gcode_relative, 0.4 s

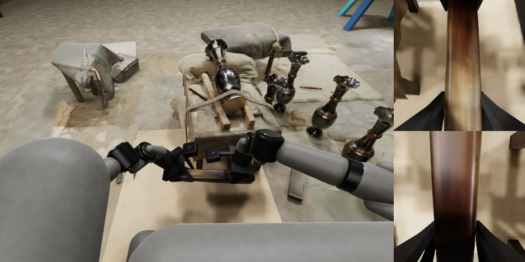R 402 -58 160, -6 19 -98, 100 -3 -7, 40. L 407 77 163, -7 -70 -71, -100 3 6, 36. Base. Camera 64 60 733, 69 0 -72, -1 -100 0

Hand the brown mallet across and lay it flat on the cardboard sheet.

T1 G91 G1 X1.4 Y0.2 Z1.3 A0.0 B-0.2 C0.1 S63.2
T2 G91 G1 X0.2 Y2.1 Z-1.2 A0.5 B0.2 C0.4 S0.0
